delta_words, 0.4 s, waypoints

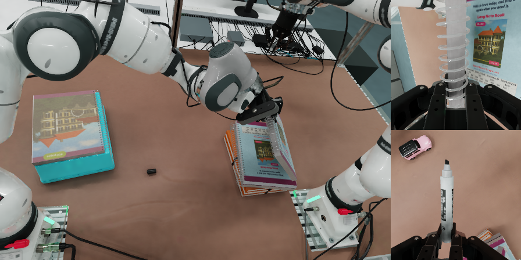R 449 566 934, -5 100 -8, 84 0 -54, 16. L 384 596 544, 71 70 -1, -70 71 2, 20. Camera 865, 15 78 61, 98 -18 0

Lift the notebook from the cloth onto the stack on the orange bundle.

R right 0 close 16 L right 10 down 13 near 6 tipnear 1 ccw 1 tipright 2 close 19
